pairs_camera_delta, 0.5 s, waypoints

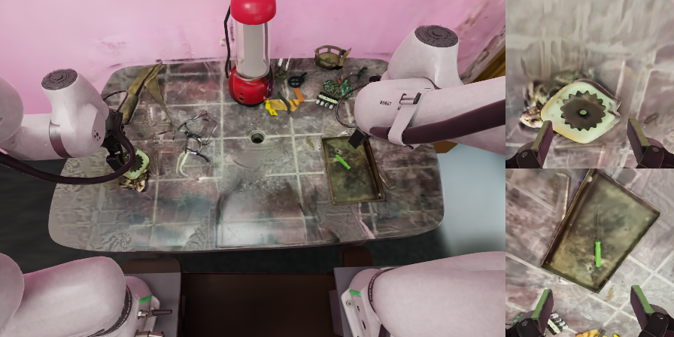R 306 -81 802, 0 41 91, -78 57 -26, 91. L -387 -42 902, 0 41 91, -17 -90 40, 87. Camera 849, -1 -42 -91

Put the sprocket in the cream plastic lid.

R: position x=+0 y=+0 z=+0 grip=+1 | L: position x=-13 y=-35 z=-97 rotation rx=-0.5 ry=+0.7 rz=+0.6 grip=+1
